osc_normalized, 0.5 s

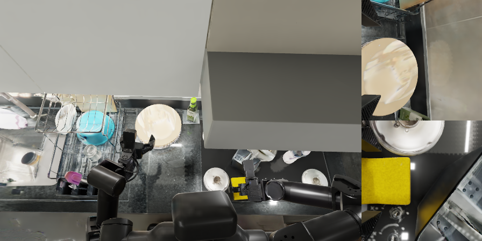R 251 -267 12, 17 2 -99, 6 -100 -1, 94. L 476 226 210, 80 -12 -59, -15 -99 0, 103. Camera 36 54 1279, 43 -1 -90, -1 -100 1

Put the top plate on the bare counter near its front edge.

[-0.047, 0.002, 0.301, 0.002, -0.006, 0.004, -0.82, -0.019, -0.004, -0.078, 0.183, -0.081, -0.135, 0.22]
